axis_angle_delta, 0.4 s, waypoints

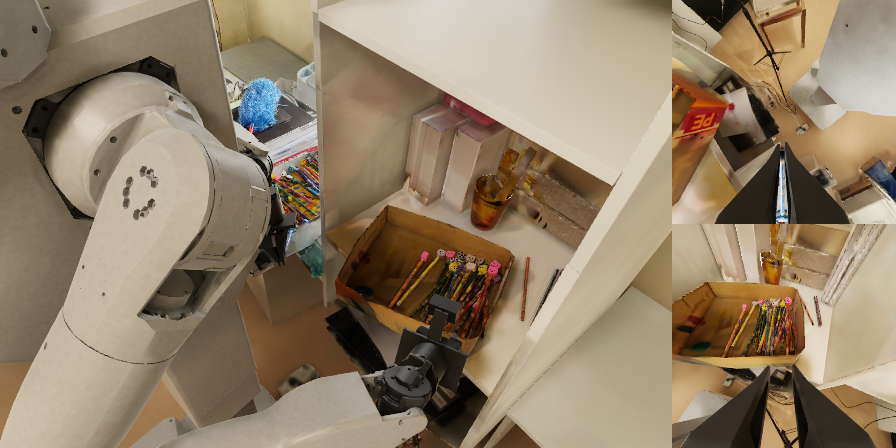R 287 -379 342, 85 18 -50, 25 -96 9, 26. L 234 -6 270, -13 -41 -90, -72 66 -20, 6. Camera -124 -527 1053, 48 48 -73, 70 -71 0

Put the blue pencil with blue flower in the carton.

right position: 0.0 0.0 0.0; rotation: -0.98 0.11 -0.18 0.1; gripper: 2.7
left position: -1.7 -9.3 1.8; rotation: -0.39 -0.54 -0.75 9.3; gripper: 0.0
